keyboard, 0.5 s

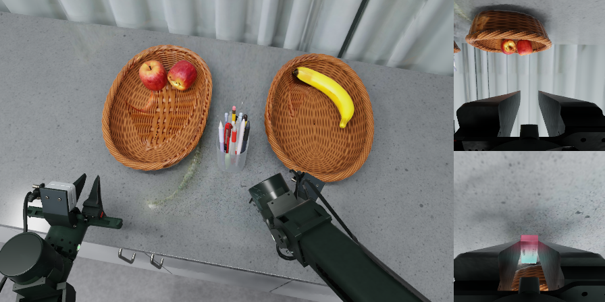R 141 729 188, 20 92 35, -84 -2 54, 20. L -254 615 227, 14 19 97, -99 1 14, 25. Camera 775, 1 90 43, 100 -1 0

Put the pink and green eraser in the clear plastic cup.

R> r43 s1 k1 e5 j7 x20
